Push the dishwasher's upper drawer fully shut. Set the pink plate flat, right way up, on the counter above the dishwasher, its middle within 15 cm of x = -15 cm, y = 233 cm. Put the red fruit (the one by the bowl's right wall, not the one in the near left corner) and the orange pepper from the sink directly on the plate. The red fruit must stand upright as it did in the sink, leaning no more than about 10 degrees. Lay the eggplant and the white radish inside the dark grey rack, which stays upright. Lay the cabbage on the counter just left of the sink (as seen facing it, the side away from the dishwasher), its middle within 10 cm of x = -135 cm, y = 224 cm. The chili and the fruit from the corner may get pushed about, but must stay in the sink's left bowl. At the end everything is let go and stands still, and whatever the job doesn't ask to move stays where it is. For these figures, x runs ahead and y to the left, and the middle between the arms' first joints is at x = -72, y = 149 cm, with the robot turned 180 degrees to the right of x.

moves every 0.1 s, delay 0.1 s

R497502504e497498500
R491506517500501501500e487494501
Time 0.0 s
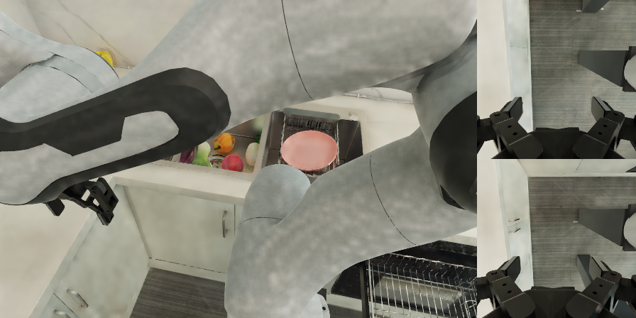C547 R431624328503600499598497479085e543536304 L405621205502600500598498482085e519537182

R482513537501501503500e474489504
R476521557502501503500e460484508
R476529572503501503500e450483513
R482536586504502503500e443485519
R493542599506502503500e441490525
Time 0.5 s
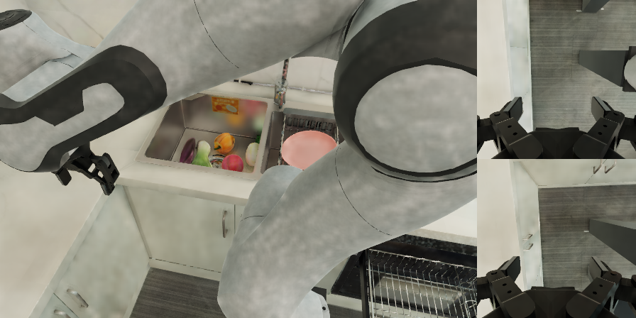C547 R423634355498600503597503476085e528531308 L405621205502600500598498482085e519537182

R507547606508501502500e441496531
R522550607510500500500e443502536
R537551603511500498500e447508540
R549548595511499496500e454513542
R556544582510498495500e462516541
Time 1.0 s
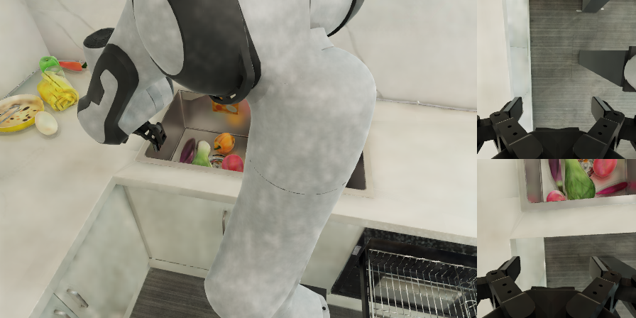C547 R437660410498598519597506475085e500531326 L405621205502600500598498482085e519537182

R557538567509497494500e470518538
R551531551507497495500e478517532
R539521535505497496500e485514524
R522511519503498497500e492508513
R506504506e497503504
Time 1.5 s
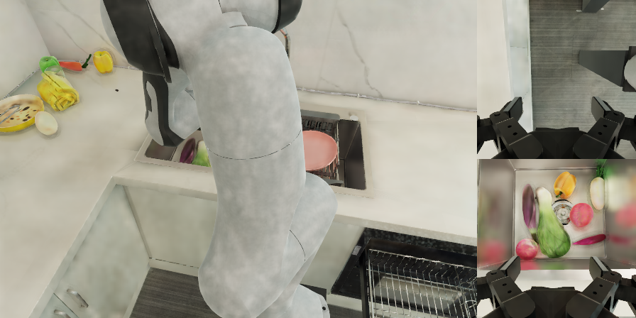C547 R464676438506595531598500479085e487539343 L405621205502600500598498482085e519537182

hold
hold
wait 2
R499511506499498501491
R499521512497497501491
R500528519497497502493
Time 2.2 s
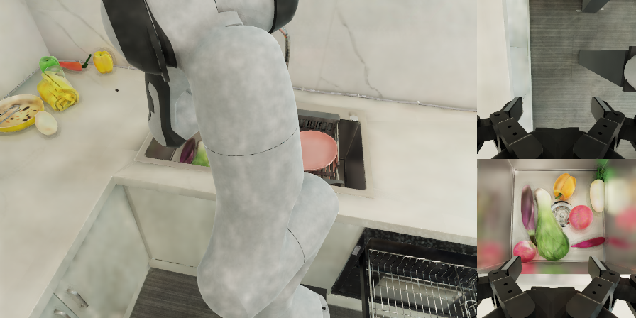C547 R465681440506595530598500482076e487542348 L405621205502600500598498482085e519537182

R498527520497496502500
R496526518497496503500
R498527518496496502500
R498527519497496502500
R498527518497497502500
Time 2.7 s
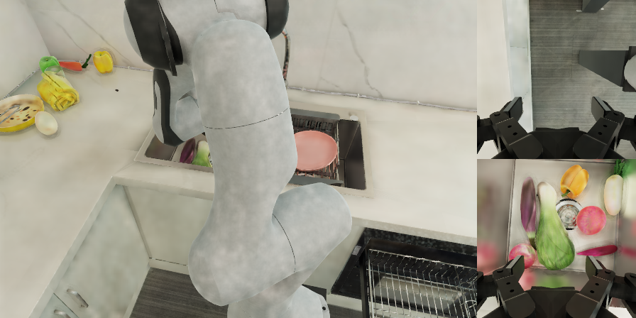C547 R464694449501597525599502488076e487551362 L405621205502600500598498482085e519537182

R497526517496496502500
R498527518496496502500
R498526519496496502500
R498527518497496502500
R497527517497496503500
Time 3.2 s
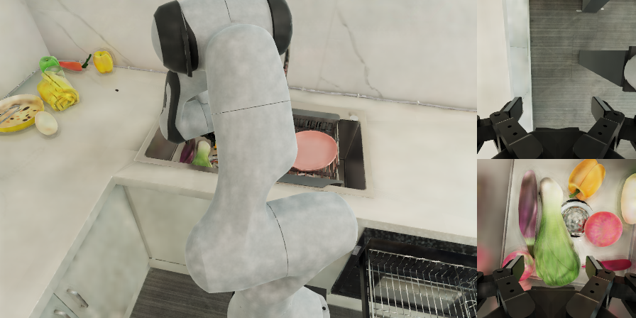C547 R464708458496598519600505494076e491564375 L405621205502600500598498482085e519537182

R498527518496496502500
R500515511497498501500
R499512511498498501500
R497512508498497501500
R499518511498498502500
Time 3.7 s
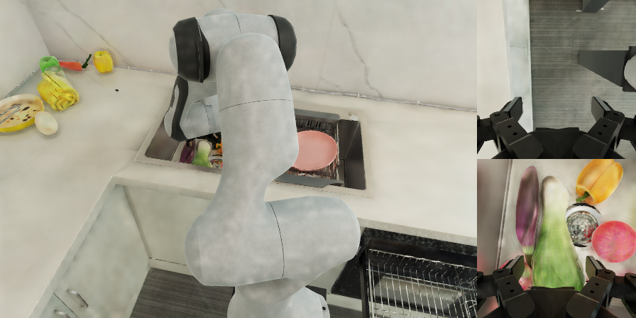C547 R464718464493599514600508499076e495575383 L405621205502600500598498482085e519537182

R501512508
R499507505499499501500
R498505505
R499508506498498500500
R500509505
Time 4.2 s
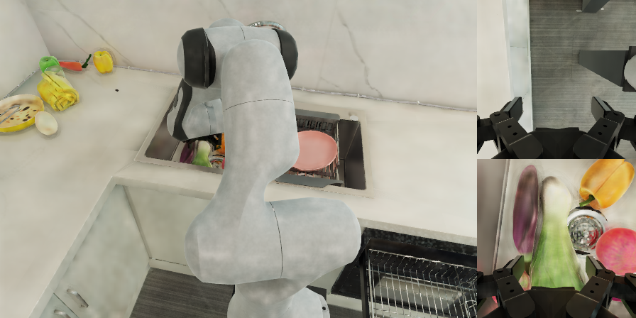C547 R464724468491599512600509501076e497581386 L405621205502600500598498482085e519537182

R499506504
R499505504499499501500
R500506504
R501505504
R500503502
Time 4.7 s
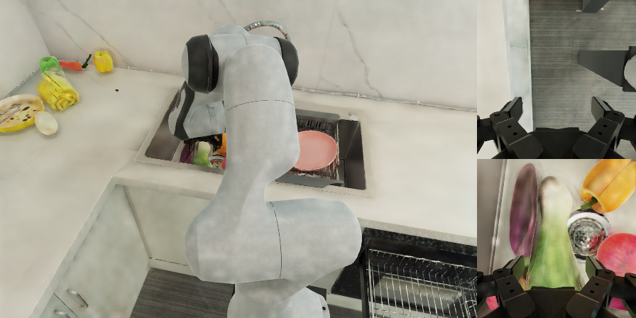C547 R464728470490599510599510502076e498585388 L405621205502600500598498482085e519537182

R498501499
hold
hold
hold
R498512503
R496524505500499500500
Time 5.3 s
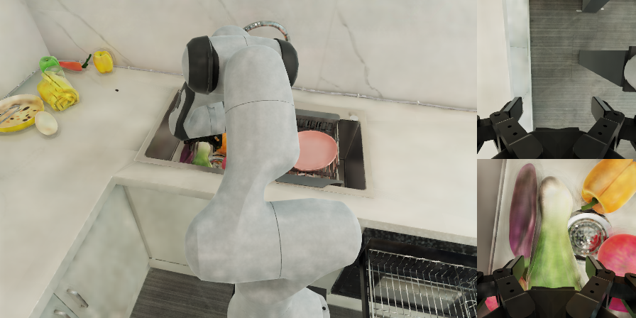C547 R463728470490599510599510502076e498587388 L405621205502600500598498482085e519537182

R495531507
R496526506
R498517506
R499509504
R499509502
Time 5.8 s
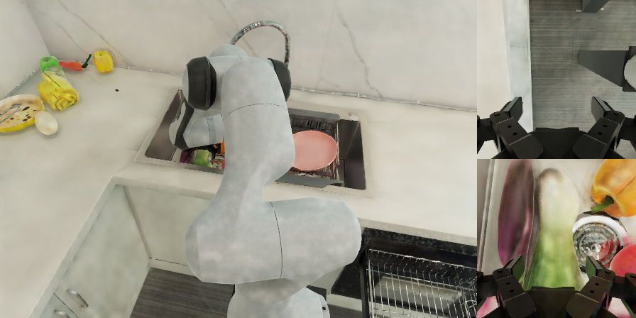C547 R462740472489599510599511503076e496598391 L405621206502600500598498482085e519537182

R499509501
R499510502
R500509502
R500507502
R499506501
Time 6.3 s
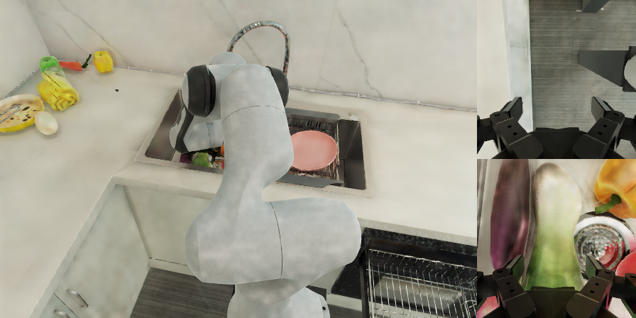C547 R461745473489599510599511503076e496603391 L405621206502600500598498482085e519537182

R499507502
R500507502
R500504502
hold
hold
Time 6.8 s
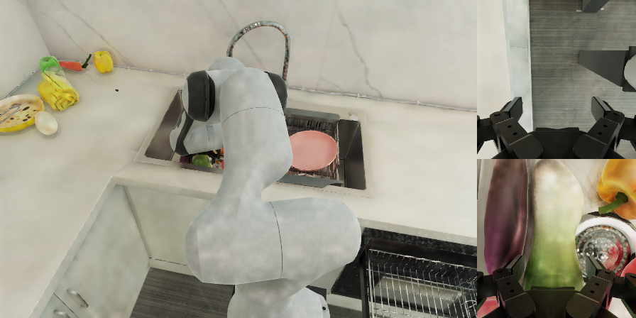C547 R461748473489599510599511503076e495606391 L405621206502600500598498482085e519537182

hold
hold
hold
R500499500500499500460
R501500500500499500460
R501500499500500500460
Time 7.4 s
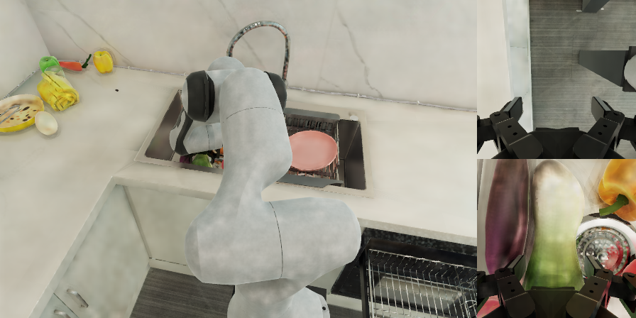C547 R461748473489599510599510504064e495606391 L405621206502600500598498482085e519537182

R500500499500500500460
R500502499500500500460
R500502500500500500460
R501487500500500500460
R502472501
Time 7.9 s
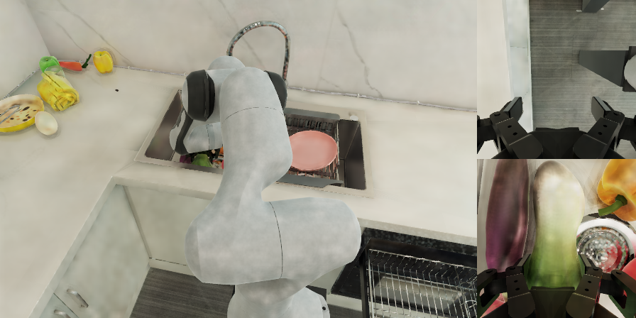C547 R461747473490599510599510504057e496602391 L405621206502600500598498482085e519537182

R503451502
R503440502
R502439500
R503443499
R501444499
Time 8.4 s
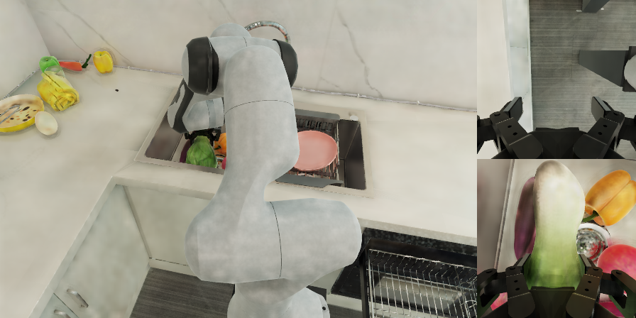C547 R463719475490599510599510504057e498583386 L405621206502600500598498482085e519537182

R499443500
R489444498
R481447497
R474456495
R473462495
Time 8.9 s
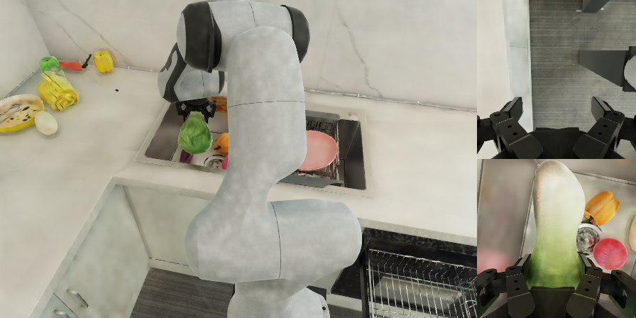C547 R456692475490599510599510504057e499567379 L405621206502600500598498482085e519537182

R485480497
R497493499
R504501501
hold
R497496501
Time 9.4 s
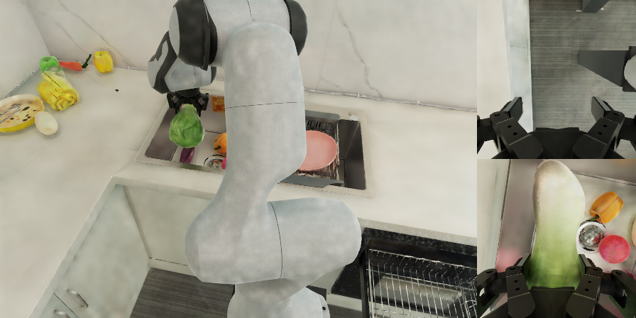C547 R453688474490599510599510503057e497563376 L405621206502600500598498482085e519537182

R498496500
R500497500
hold
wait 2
R487500497
R475500495
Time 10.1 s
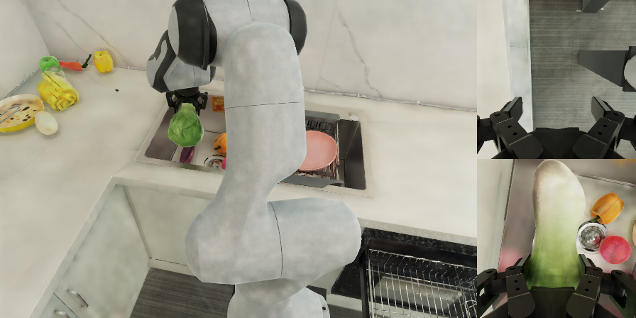C547 R452687474489599510599510504057e496563376 L405621206502600500598498482085e519537182

R464501493
R466502495
R470503496
R470502496
R467501495
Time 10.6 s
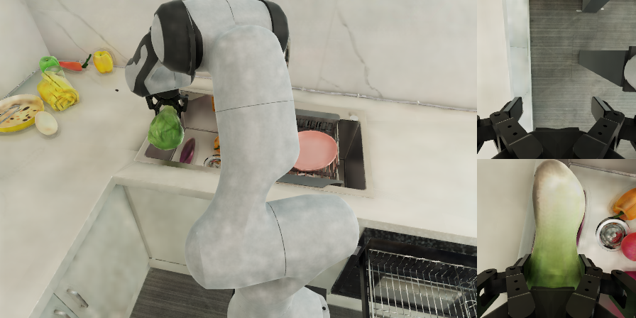C547 R435687470489599510599511504057e489565376 L405621206502600500598498482085e519537182

R467501495
R468502496
R469502496
R468502496
R468502495
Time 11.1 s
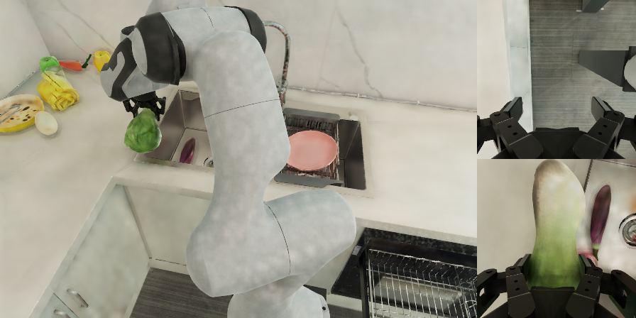C547 R417687467489599510599511504057e481569375 L405621206502600500598498482085e519537182

R468502495
R468502496
R468503496
R468504496
R482504499
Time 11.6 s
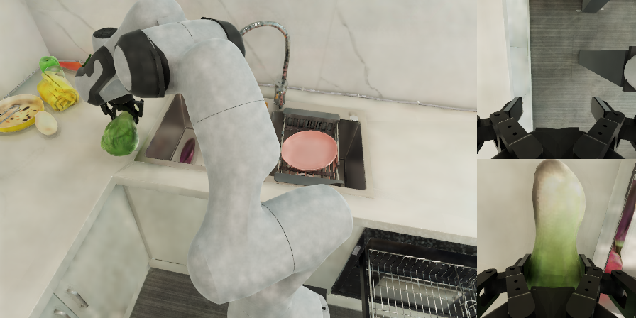C547 R399688463489599509599511504057e473575374 L405621206502600500598498482085e519537182

R485507500
R486509500
R480511498
R487507499
R495505502
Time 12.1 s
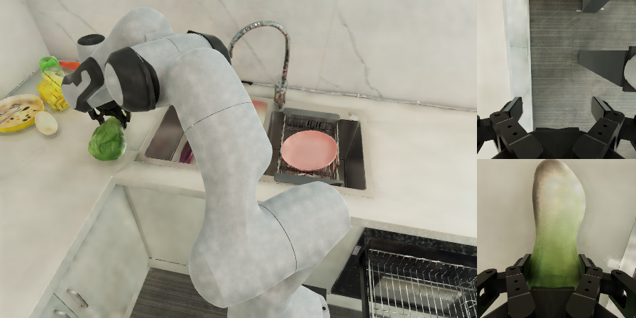C547 R390692462489599509599511504057e468581374 L405621206502600500598498482085e519537182

R497506502
R492509499
R492508499
R494506501
R496505502
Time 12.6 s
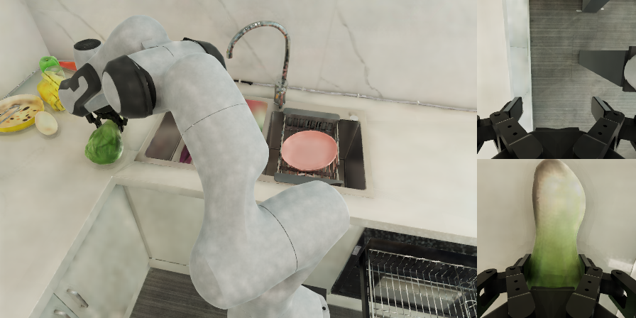C547 R387695461489599509599511504057e466585375 L405621206502600500598498482085e519537182

R495506501
R495506500
R497503501
R500501502
R500501502
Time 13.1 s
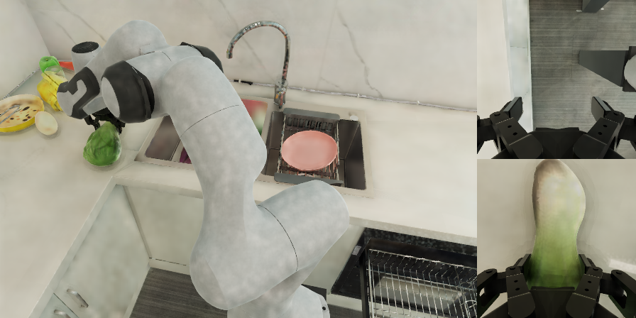C547 R385697461489599509599511504057e465587375 L405621206502600500598498482085e519537182

hold
hold
hold
R500501500500500500516
R500501500500500500516
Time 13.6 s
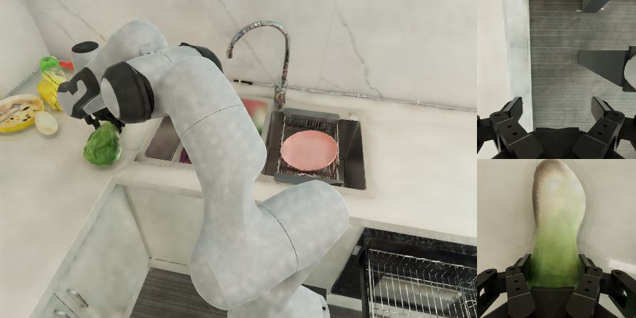C547 R385697462489599510599510504057e465587375 L405621206502600500598498482085e519537182

R500501500500500500516
R500500500500500500511
R502488499
R503476497
R509461491
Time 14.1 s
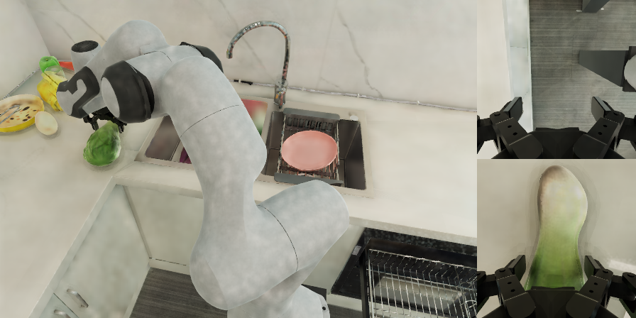C547 R385694462489599510599510504073e465585374 L405621206502600500598498482085e519537182

R513456486
R515463482
R516471482
R509488488
R503497496
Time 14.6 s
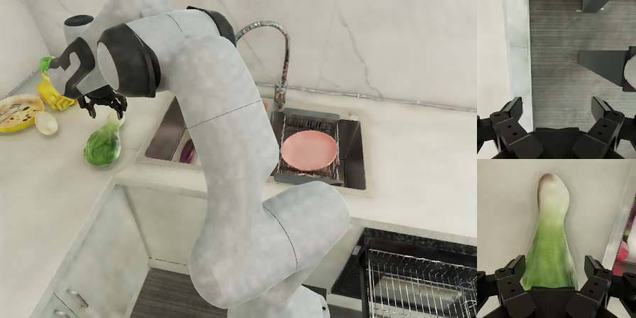C547 R391675455490599510599510503073e470568368 L405621206502600500598498482085e519537182

R499503500
R499502500
hold
hold
hold
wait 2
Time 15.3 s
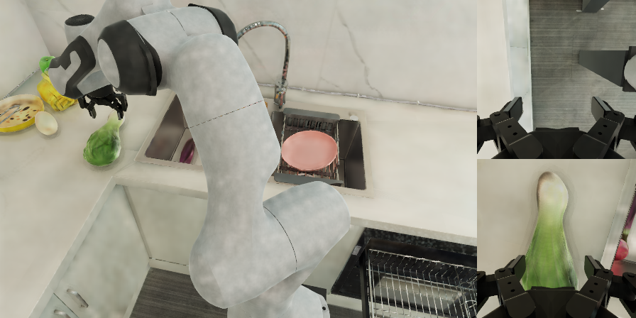C547 R392675455490599510599510503073e471567368 L405621206502600500598498482085e519537182

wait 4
R505501503500501500500e502499501
R520502510499504501500e509497504
R542505521498509503500e519493507
R564507529498513505500e529490510
R581509532498516506500e537488510
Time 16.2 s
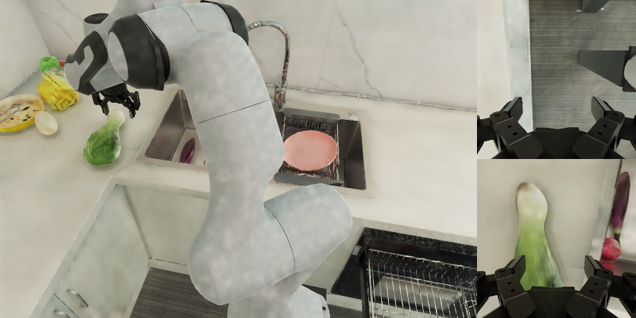C547 R404677461488599509599513493073e477565370 L405621206502600500598498482085e519537182

R596510529497519506500e543486509
R609510525498521507500e548485506
R620511518499524507500e551484501
R627512506500526506500e552483496
R629512493500527505500e551484491
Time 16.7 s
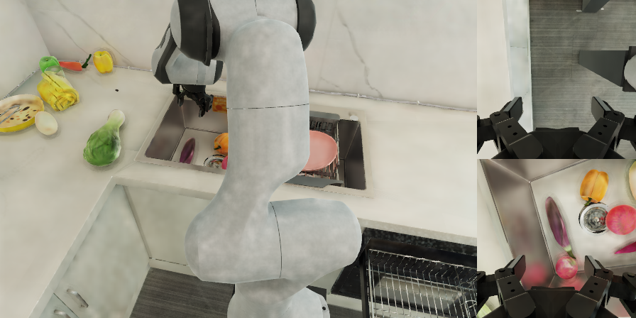C547 R463683473481597513585523453073e501557372 L405621206502600500598498482085e519537182

R629510481501528504500e549484485
R625510468501528502500e545484481
R616510457501527501500e540485478
R603509449501525500500e534487477
R589507445500523499500e528488477
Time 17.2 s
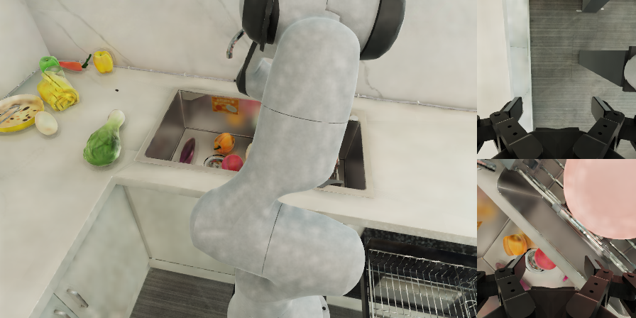C547 R532689456486596523547527416073e525550363 L405621206502600500598498482085e519537182

R571506447500520499500e522490478
R553504454500516499500e516492482
R536503465500511499500e511495487
R519501480500506499500e505497492
R504500495e501499498
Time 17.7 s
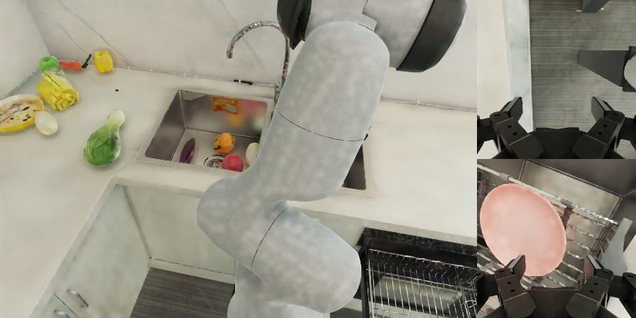C547 R564692430496597525519525405073e535545353 L405621206502600500598498482085e519537182

R498500502
R498500502
hold
hold
R504508501503495501460
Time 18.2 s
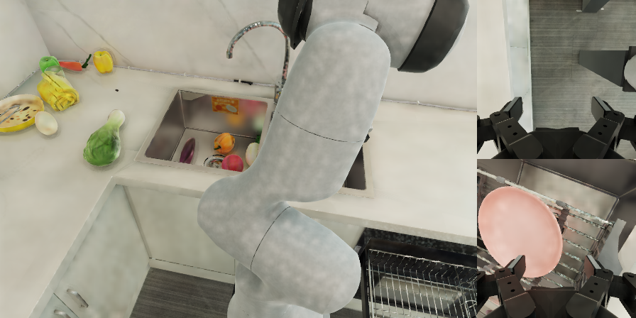C547 R563692430496597526519526405073e537546353 L405621206502600500598498482085e519537182

R508515502505491501460
R513524502507490502460
R510526505507489502466
R503523508506492502475
R500519508503496501485
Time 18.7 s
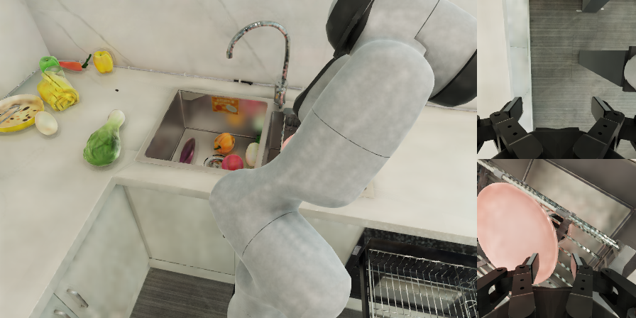C547 R568701430490594533533535412036e552554351 L405621206502600500598498482085e519537182

R498514508502497500495
R498507506
R501507503
R500508503
R499509505
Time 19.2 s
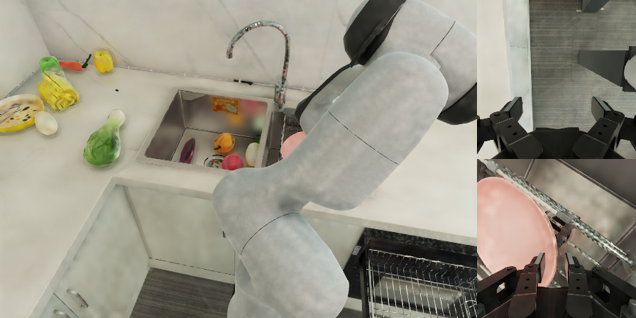C547 R567707433488593535536537414026e559560353 L405621206502600500598498482085e519537182

R499509504
R500507504
R500507503
R500507503
R500505502
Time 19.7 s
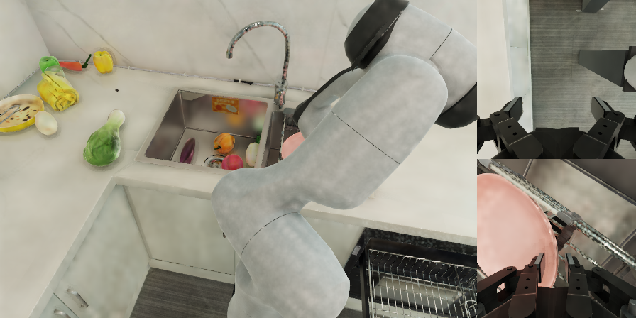C547 R567711434488593535536537415026e560563355 L405621206502600500598498482085e519537182

R500502502
hold
hold
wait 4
R500501500500500500474
R500501500500500500474
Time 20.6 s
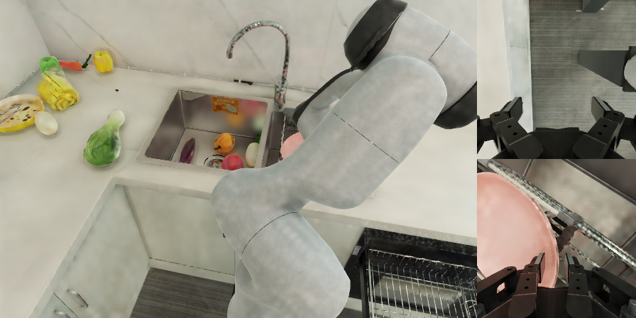C547 R567711435488593535537537415023e561564356 L405621206502600500598498482085e519537182

R500501500500500500477
R501500500500500500487
R500500500500501500491
R500500500500501500491
R499491500500500500491
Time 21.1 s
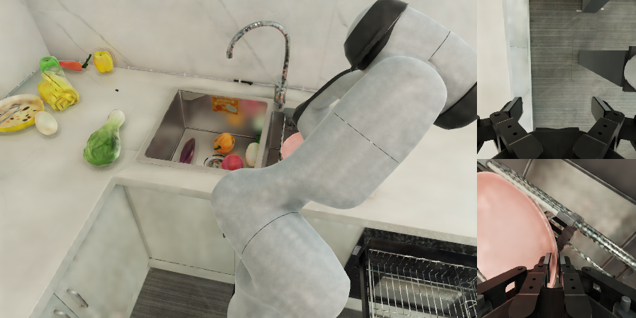C547 R567711435488593535536537415009e559563355 L405621206502600500598498482085e519537182

R497482501
R498466499
R499458496500500500493
R506454491500500501493
R511454489500500501493
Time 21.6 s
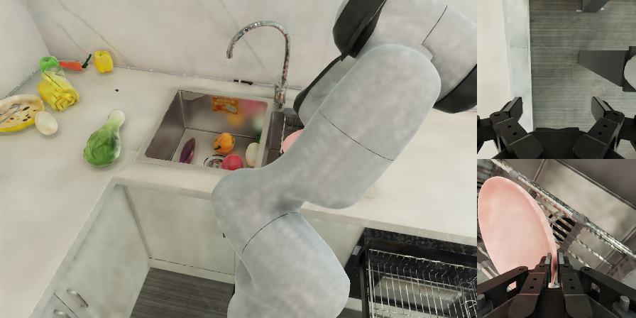C547 R568695435489593536536537415007e552553349 L405621206502600500598498482085e519537182

R514460487
R511465489
R503482494
R500495497
R498503499
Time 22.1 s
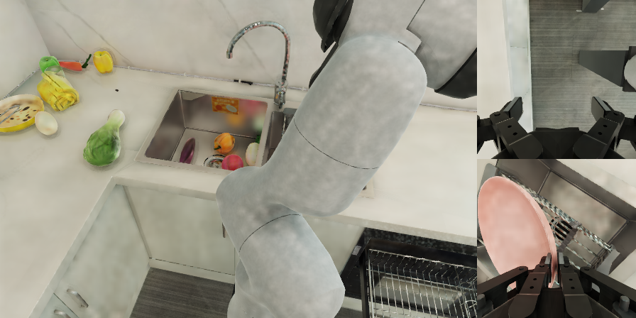C547 R573681431488593536536537414007e544542340 L405621206502600500598498482085e519537182

hold
hold
hold
hold
hold
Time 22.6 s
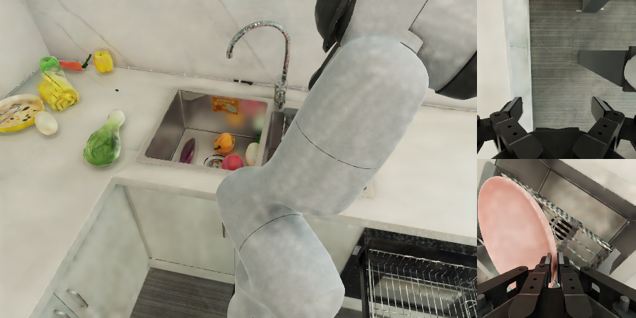C547 R572681430488593536536538415007e546543340 L405621206502600500598498482085e519537182

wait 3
R511501496501505501494
R522502491503510501494
R531503488504512501494
R529505489504512502494
R528503491504512502494
R529502491505512502494e511505496
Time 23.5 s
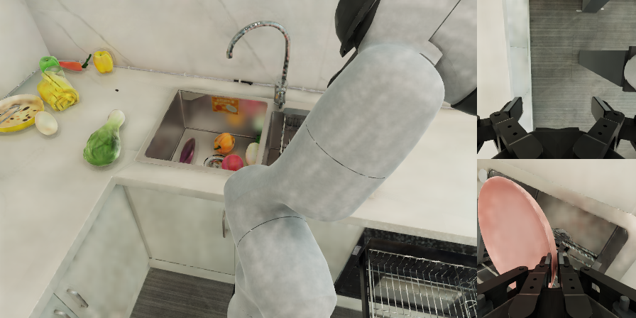C547 R587682424494590543515543411007e551544336 L405621206502600500598498482085e519537182

R529503490505513502494e511506497
R529503492504513501494
R530504491504512501494
R530505489504512502494
R531504489504513502494e514508494
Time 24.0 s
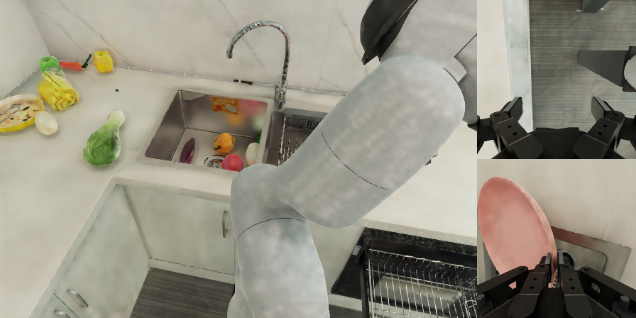C547 R602683417502586550492550414007e557547332 L405621206502600500598498482085e519537182

R530503490504513501494e510507498
R528502492504512501494
R530504490504512501494
R532506487504513502494
R531504489504513502494
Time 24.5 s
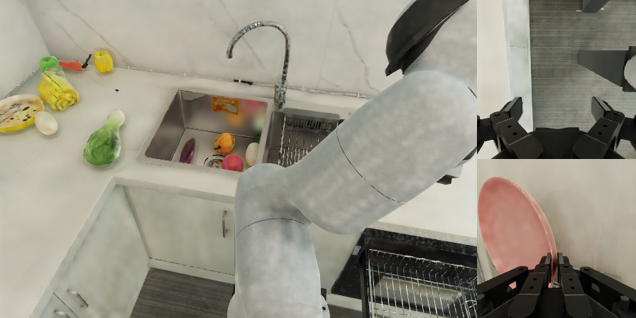C547 R616684411511583555472555421007e563551328 L405621206502600500598498482085e519537182

R530503491504512501494
R530504490504512501494
R530510489503511501494e506508509
R529514490503510501494e505509513
R515509497501506501494
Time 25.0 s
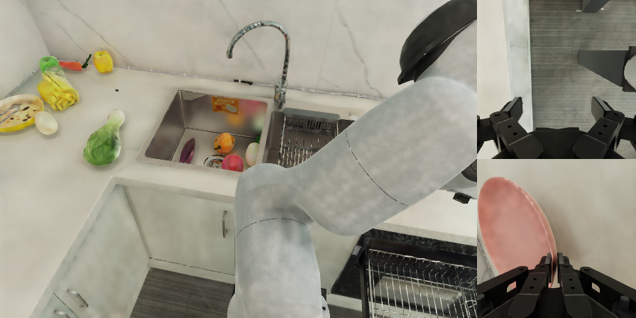C547 R634687404523579557453560436007e568555328 L405621206502600500598498482085e519537182

R512512498500503500494
R513515496500503501494
R516517495501503501494e503510516
R510512497e496503519
R504507501
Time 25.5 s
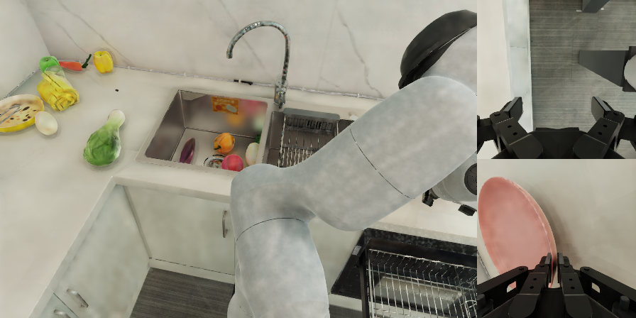C547 R640693402524578557449561439007e570559332 L405621206502600500598498482085e519537182

R503507501
R507511496
R507511496499501500494e498505514
R504508499e494503517
R502507501
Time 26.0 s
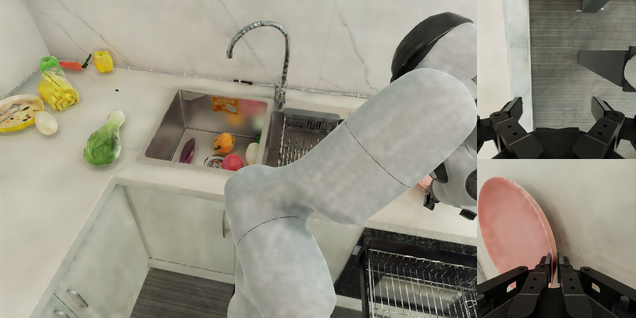C547 R642697402525579557449560439007e570561336 L405621206502600500598498482085e519537182

R503507500
R506508496
R504506498
R500503500e497501507
R500502499e497500507
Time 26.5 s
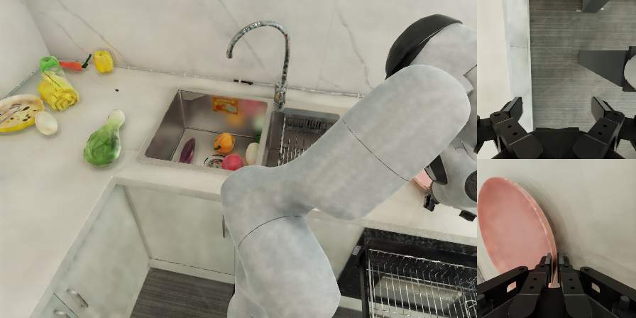C547 R643698402525578557449560439007e570562339 L405621206502600500598498482085e519537182

R500502499
R499502499
R500502498
R500502498
R500502499
hold
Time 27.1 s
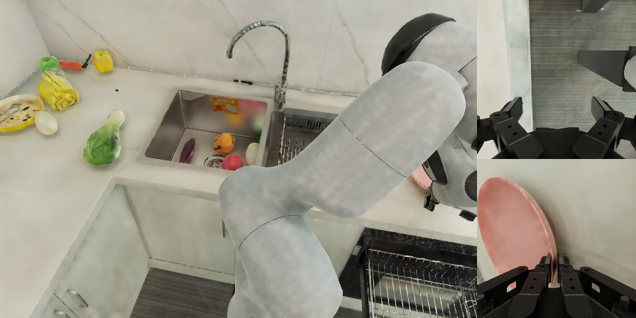C547 R643698402525579556449560439007e569562340 L405621206502600500598498482085e519537182

hold
hold
R499500500500500500520
R499498500500500500520
R497488495500500500519
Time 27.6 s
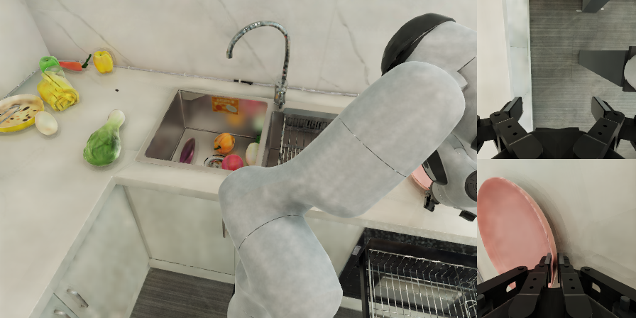C547 R642699402525579556449560439016e567560340 L405621206502600500598498482085e519537182

R497478490500500499510
R491463484
R487455483
R483456489e465465489
R484460494e466471492
